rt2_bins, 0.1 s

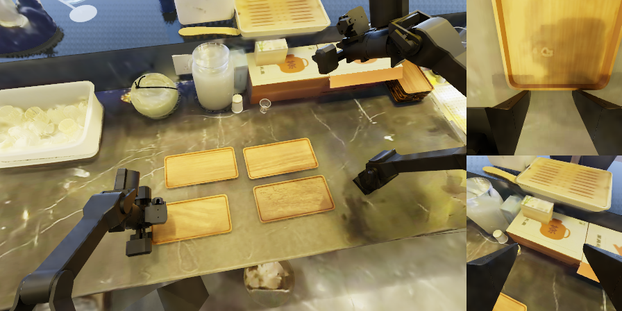R 349 -395 283, 75 -1 -66, 1 -100 3, 86. L 247 281 14, 0 0 -100, -93 36 0, 56. Camera 23 105 732, 37 -21 -91, -51 -86 0

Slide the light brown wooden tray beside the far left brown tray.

0 128 128 128 128 128 128 1 126 123 128 128 128 128 89
